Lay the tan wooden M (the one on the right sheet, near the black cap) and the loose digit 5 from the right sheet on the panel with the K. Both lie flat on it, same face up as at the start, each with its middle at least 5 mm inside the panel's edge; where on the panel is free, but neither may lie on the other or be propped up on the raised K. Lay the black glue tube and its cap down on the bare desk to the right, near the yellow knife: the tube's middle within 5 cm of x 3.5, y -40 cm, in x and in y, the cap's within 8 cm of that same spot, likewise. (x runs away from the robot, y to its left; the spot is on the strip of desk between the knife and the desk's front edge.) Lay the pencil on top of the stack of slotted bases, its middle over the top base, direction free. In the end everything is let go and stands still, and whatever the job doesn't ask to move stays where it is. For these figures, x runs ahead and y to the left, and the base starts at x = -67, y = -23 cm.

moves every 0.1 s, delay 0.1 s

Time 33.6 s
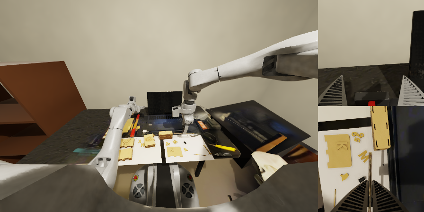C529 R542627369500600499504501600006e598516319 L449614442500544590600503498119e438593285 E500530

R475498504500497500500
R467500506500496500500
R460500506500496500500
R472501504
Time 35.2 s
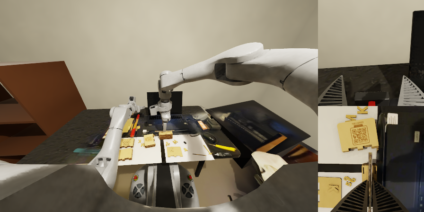C529 R509629376500600499494501600006e569521328 L449614442500544590600503498119e438593285 E500530

R497507502
R497506501
R497505501e499509500
R498503501
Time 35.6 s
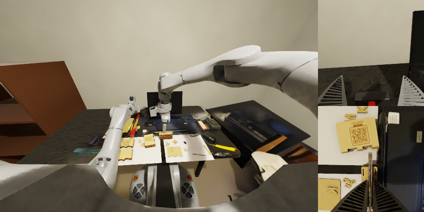C529 R509631376500600500493500600006e569523328 L449614442500544590600503498119e438593285 E500530

R498502499
R498501500
R498500500
R498500500
R498500500
R498500501
R497500501
R497500501
R497500501
R497500500
R497500500
R497500500
R497500500501500500521
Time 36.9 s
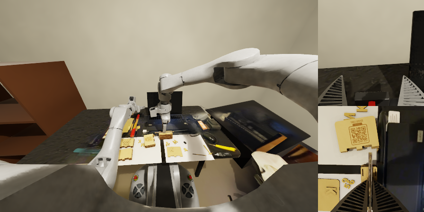C529 R509632376500600499493501600006e569524328 L449614442500544590600503498119e438593285 E500530

R497500500501500500521
R497500500500499501512
R496500500
R497500500
